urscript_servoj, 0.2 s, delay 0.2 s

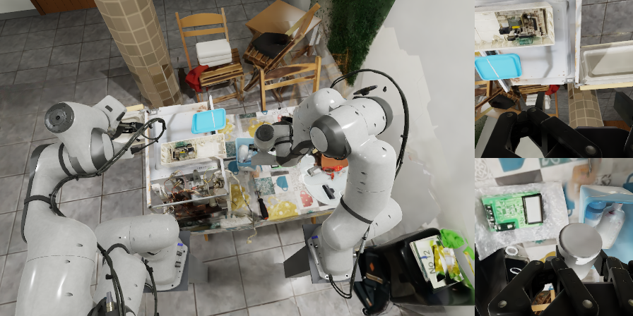R joints 20 25 4 -135 -69 167 94, 468 -110 195, 31 -6 -95, 9 100 -3, 43. L joints 4 -63 8 -160 2 127 6, 352 407 593, 49 -2 -87, -1 100 -3, 88. Camera -174 32 1330, 47 -1 -88, -5 -100 -2
servoj([0.3499, 0.4401, 0.0655, -2.3483, -1.2057, 2.9198, 1.6376]) # right
rq_move(132) # right
servoj([0.0633, -1.0952, 0.1445, -2.7981, 0.0366, 2.2171, 0.1013]) # left
rq_move(2) # left

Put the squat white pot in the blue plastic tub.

servoj([0.4626, 0.6121, -0.0137, -2.1230, -1.3444, 2.9484, 1.8430]) # right
rq_move(247) # right
rq_move(0) # left
